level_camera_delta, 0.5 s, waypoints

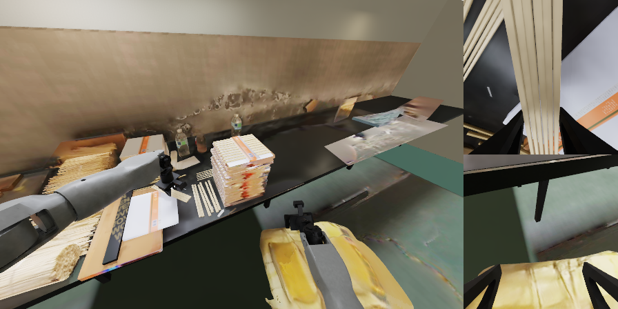R 337 726 452, 7 60 79, 99 -12 1, 89. L -315 607 515, -1 100 0, -45 0 -90, 38. Base. Camera 703, 0 58 81, 100 0 0

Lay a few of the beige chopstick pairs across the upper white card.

L457500497500450499495 B500500500
